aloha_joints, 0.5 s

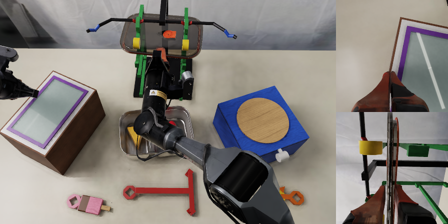R joints 47 126 -91 71 -58 37, 508 -2 249, 100 -9 -1, -1 0 -100, 14. L joints 21 103 -87 -17 59 39, 426 373 191, 40 -10 -91, -25 -97 0, 0. Camera -20 -20 849, 50 0 -86, 1 -100 0
[0.374, 1.802, -1.523, -0.298, 1.037, 0.676, 0.00, 0.827, 2.205, -1.592, 1.238, -1.004, 0.637, 0.13]

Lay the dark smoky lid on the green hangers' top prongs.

[0.374, 1.802, -1.523, -0.298, 1.037, 0.676, 0.00, 0.844, 2.234, -1.610, 1.255, -1.043, 0.640, 0.00]
